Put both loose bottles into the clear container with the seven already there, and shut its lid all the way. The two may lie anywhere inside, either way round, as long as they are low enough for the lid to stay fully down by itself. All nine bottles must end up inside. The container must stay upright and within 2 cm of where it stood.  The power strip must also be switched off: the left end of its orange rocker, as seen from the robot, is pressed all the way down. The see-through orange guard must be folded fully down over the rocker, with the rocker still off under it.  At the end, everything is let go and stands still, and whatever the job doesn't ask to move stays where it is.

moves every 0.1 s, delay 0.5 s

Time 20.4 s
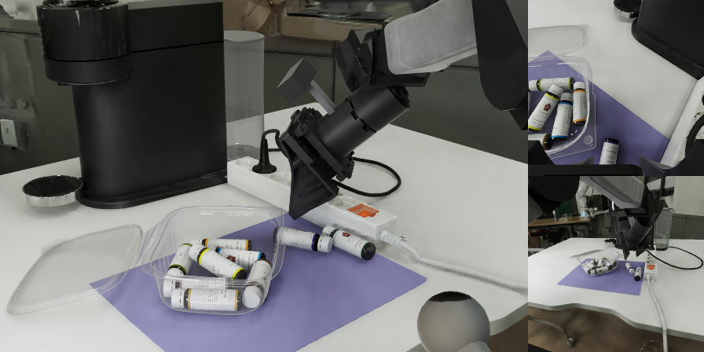C522 R513590452429567520522495597055

R502537488492500498500
R502537488492500498500
R502533489492500498500
R501523491494500498500
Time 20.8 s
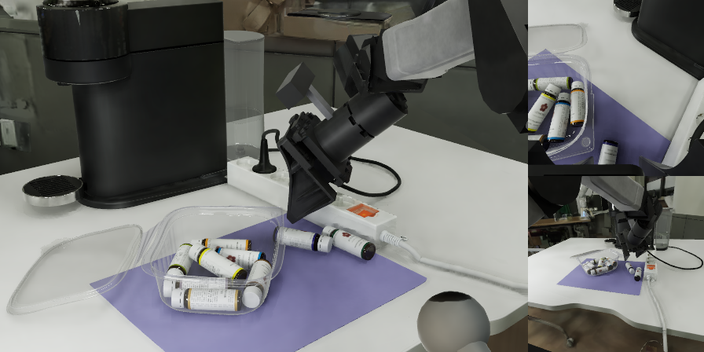C522 R513591452428567520521494598055

R500507496
R499496501
R499494502
R499494502
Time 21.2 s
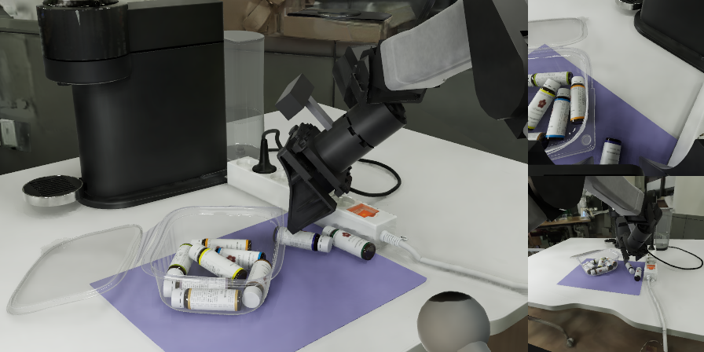C522 R513597451429568517521497598055

R499494502
R500494502
R499494502
R499494503
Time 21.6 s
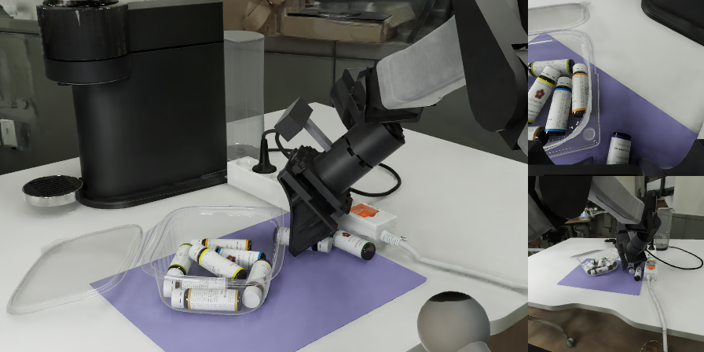C522 R514602449430570514521501598055

R499494503
R500495504
R500495504
R501495505
R501495504
R501496504
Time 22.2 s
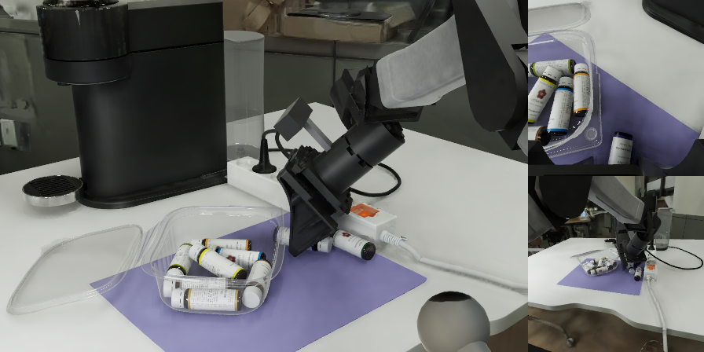C522 R514602448430570513521502598055

R501497503
R501497502
R501497502
R501498502
R501498501
